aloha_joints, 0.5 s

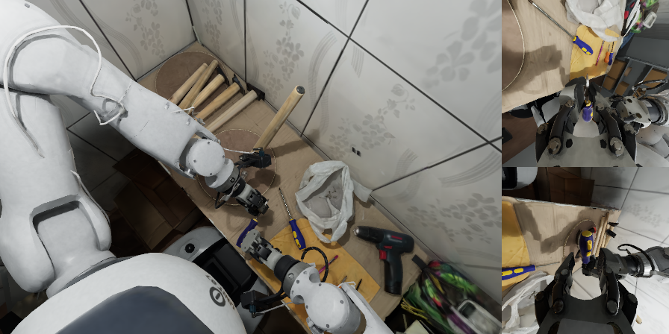R joints -139 50 132 -132 -103 -5 -15, 230 22 188, -13 76 -64, -18 61 77, 43. L joints 126 53 -109 -131 -92 -8 -6, 310 66 169, 18 -69 -71, 19 -68 71, 4. Camera 232 30 840, 20 21 -96, 73 -69 0
[2.195, 0.921, -1.908, -2.285, -1.607, -0.132, -0.109, 0.04, -2.425, 0.871, 2.302, -2.309, -1.802, -0.079, -0.256, 0.36]

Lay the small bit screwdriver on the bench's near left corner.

[1.833, 0.766, -1.490, -2.310, -1.389, -0.129, -0.367, 0.00, -2.200, 0.685, 2.105, -2.331, -1.957, -0.194, -0.484, 0.36]
